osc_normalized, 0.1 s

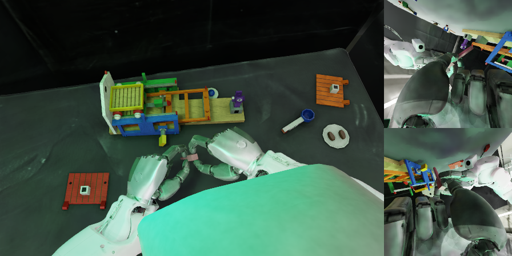R 385 15 129, 24 64 -73, -92 -8 -38, 15, tips -43 -83 196, -42 -105 195, -25 -78 97, -5 -81 92, 14 -86 82. L 393 30 106, 39 -80 -46, 89 20 41, 3, tips -40 88 190, -41 99 190, -27 76 99, -5 78 94, 13 84 84. Camera 159 60 799, 41 -7 -91, -17 -98 0

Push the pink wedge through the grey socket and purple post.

[0.001, 0.004, 0.000, -0.004, -0.001, -0.002, 0.70, 0.000, 0.000, 0.000, 0.000, 0.000, 0.000, 0.000, 0.000, 0.000, 0.000, 0.000, 0.000, 0.000, 0.000, 0.000, 0.000, 0.000, 0.000, 0.000, 0.000, 0.000, 1.00, 0.000, 0.000, 0.000, 0.000, 0.000, 0.000, 0.000, 0.000, 0.000, 0.000, 0.000, 0.000, 0.000, 0.000, 0.000]
